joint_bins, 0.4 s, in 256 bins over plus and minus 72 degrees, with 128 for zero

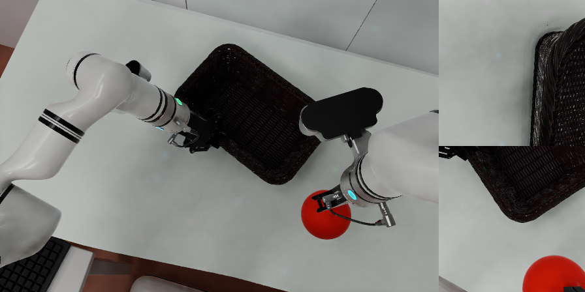R joints 125 65 -32 94 156 -40 182, 310 -136 239, 2 1 -100, 56 -83 0, 2. L joints -41 -114 -95 -64 -49 80 103, 399 81 101, 14 -47 -87, 86 -37 34, 17. Camera 154 4 914, 27 8 -96, 28 -96 0

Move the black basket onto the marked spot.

128 128 128 128 128 128 128 0 127 129 128 125 128 131 126 0
